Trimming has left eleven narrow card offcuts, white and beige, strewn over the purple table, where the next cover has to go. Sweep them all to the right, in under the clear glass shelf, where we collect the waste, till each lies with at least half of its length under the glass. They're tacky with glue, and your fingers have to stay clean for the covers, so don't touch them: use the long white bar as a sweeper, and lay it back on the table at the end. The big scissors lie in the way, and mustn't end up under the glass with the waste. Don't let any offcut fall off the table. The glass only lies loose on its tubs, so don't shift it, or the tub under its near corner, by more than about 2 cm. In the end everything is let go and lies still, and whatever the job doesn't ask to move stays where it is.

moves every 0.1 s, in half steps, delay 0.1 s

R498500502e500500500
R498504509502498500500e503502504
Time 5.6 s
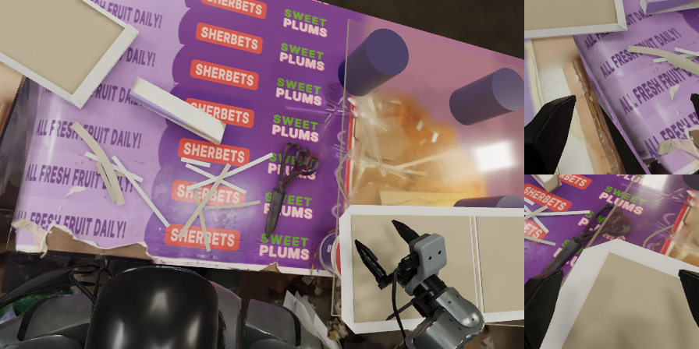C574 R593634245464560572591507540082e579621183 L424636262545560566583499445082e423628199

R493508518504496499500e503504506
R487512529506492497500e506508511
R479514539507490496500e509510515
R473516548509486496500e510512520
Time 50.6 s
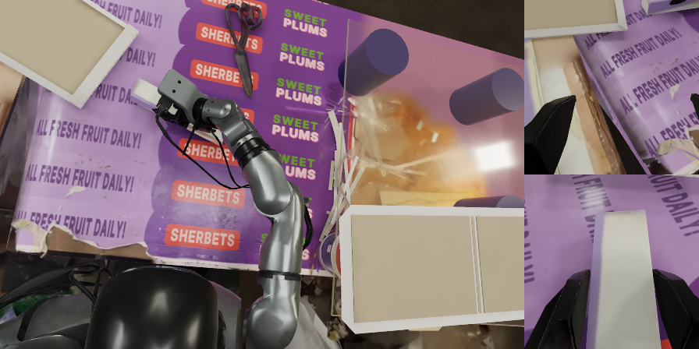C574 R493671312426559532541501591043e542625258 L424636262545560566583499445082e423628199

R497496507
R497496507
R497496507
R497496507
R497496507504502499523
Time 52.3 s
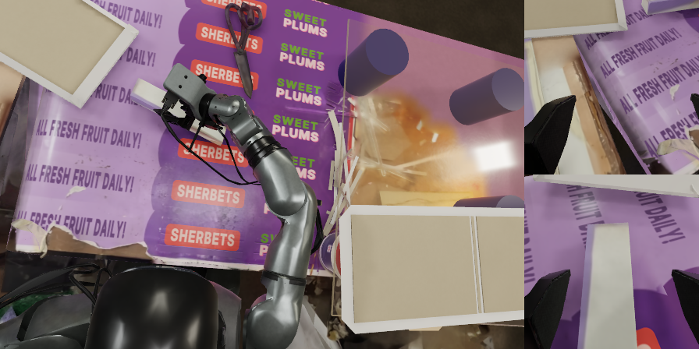C574 R496663313426557536542497591073e547620258 L424636262545560566583499445082e423628199

R503448485500498508507
R502462487499498506500
R496482491
R497490494
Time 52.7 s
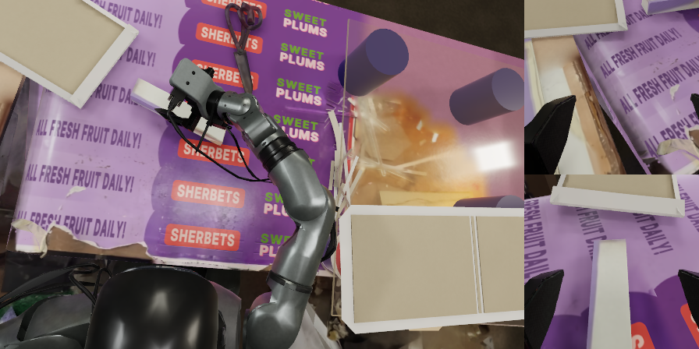C574 R497654312424554536541498591081e551614257 L424636262545560566583499445082e423628199

R495496497
R496496499
R496496499
R498496498
hold
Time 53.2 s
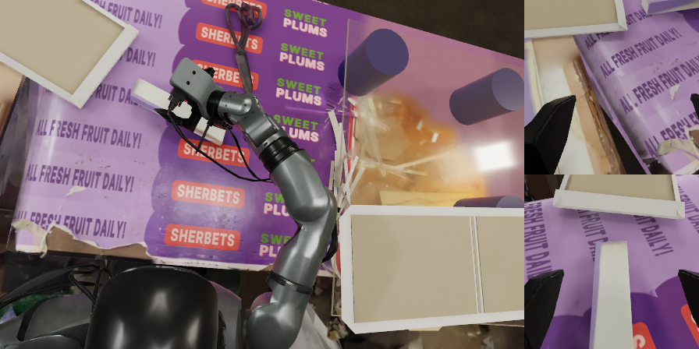C574 R497654311424554536541498591082e552614256 L424636262545560566583499445082e423628199

hold
hold
hold
hold
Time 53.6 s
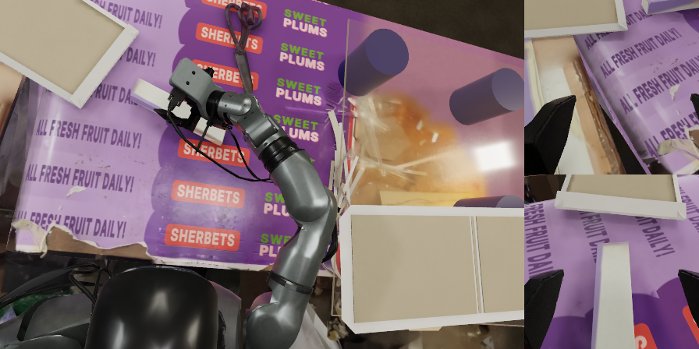C574 R497654311423553535541499591082e552614256 L424636262545560566583499445082e423628199

hold
hold
hold
hold
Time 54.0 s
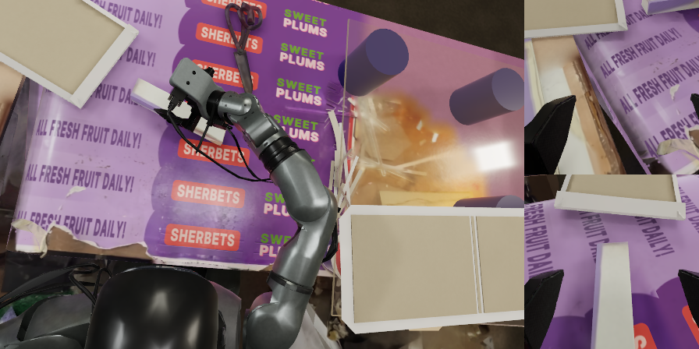C574 R497654311423553535541499591082e552614256 L424636262545560566583499445082e423628199

hold
hold
hold
hold
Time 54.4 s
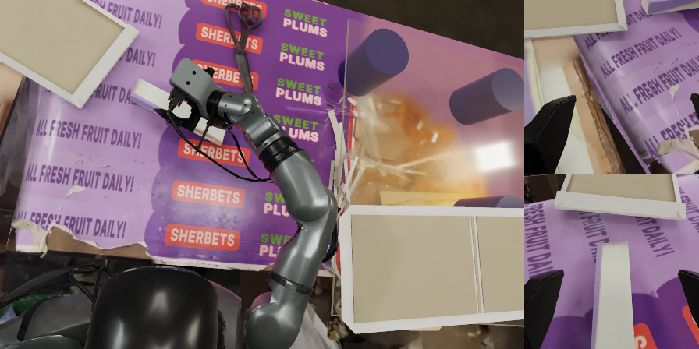C574 R497654311423553535541499591082e552614256 L424636262545560566583499445082e423628199

hold
hold
hold
hold
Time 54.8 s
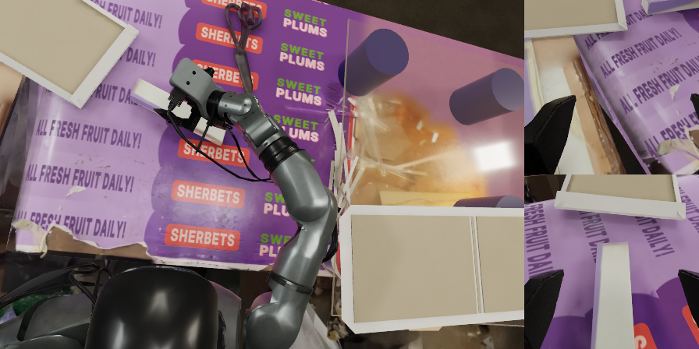C574 R497654311423553535541499591082e552614256 L424636262545560566583499445082e423628199

done
